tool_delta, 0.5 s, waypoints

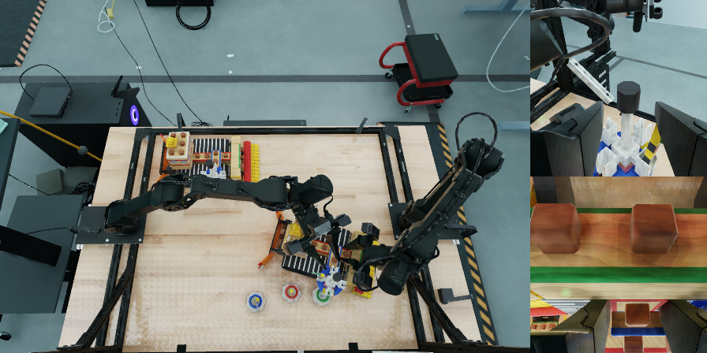R 237 936 198, -68 71 20, -29 -1 -96, 31. L 166 799 150, 45 27 -85, -88 0 -47, 37. Camera 1016, 0 90 43, 100 0 0

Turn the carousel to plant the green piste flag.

R498500502500500500469 L501502516499501499499
